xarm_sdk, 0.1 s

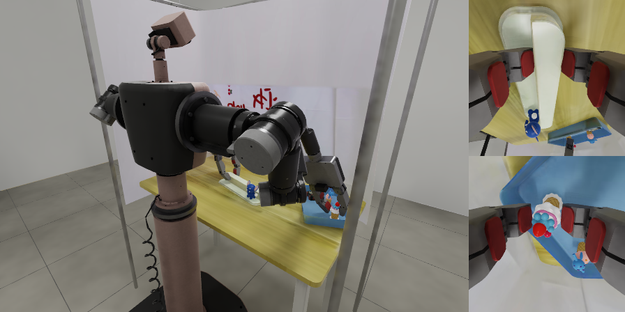R 464 -439 42, 34 -29 -90, 17 96 -24, 38. L 450 105 32, 1 -35 -94, 97 -23 10, 37. Camera -414 -637 572, 72 61 -34, 64 -76 0
right.set_servo_cartesian([463.5, -439.0, 41.9, -164.8, 21.8, 175.8])
right.set_gripper_position(306)
left.set_servo_cartesian([450.0, 104.5, 31.9, 173.9, 19.7, 74.3])
left.set_gripper_position(295)

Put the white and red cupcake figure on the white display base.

right.set_servo_cartesian([463.2, -439.3, 64.2, -164.8, 21.8, 175.8])
right.set_gripper_position(301)
left.set_gripper_position(291)
